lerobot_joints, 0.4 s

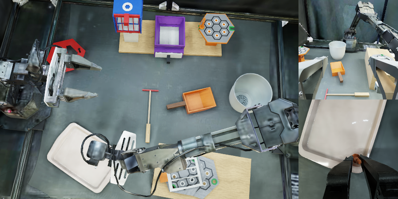R joints 19 43 -24 -20 45 37, -156 137 37, 7 50 -86, 99 -13 0, 8. L joints 2 -56 72 1 -15 -4, 9 177 272, 2 -100 -3, -100 -2 6, 65. Camera -225 24 916, 29 2 -96, 10 -99 1
{"right_j1.pos": 18.7, "right_j2.pos": 42.5, "right_j3.pos": -24.3, "right_j4.pos": -19.6, "right_j5.pos": 44.7, "right_j6.pos": 37.3, "right_grip.pos": 12, "left_j1.pos": 1.9, "left_j2.pos": -56.1, "left_j3.pos": 71.7, "left_j4.pos": 0.7, "left_j5.pos": -14.6, "left_j6.pos": -3.9, "left_grip.pos": 100}

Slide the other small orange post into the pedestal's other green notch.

{"right_j1.pos": 18.3, "right_j2.pos": 37.7, "right_j3.pos": -25.2, "right_j4.pos": -17.3, "right_j5.pos": 50.0, "right_j6.pos": 32.9, "right_grip.pos": 0, "left_j1.pos": 1.9, "left_j2.pos": -56.1, "left_j3.pos": 71.7, "left_j4.pos": 0.7, "left_j5.pos": -14.6, "left_j6.pos": -3.9, "left_grip.pos": 100}
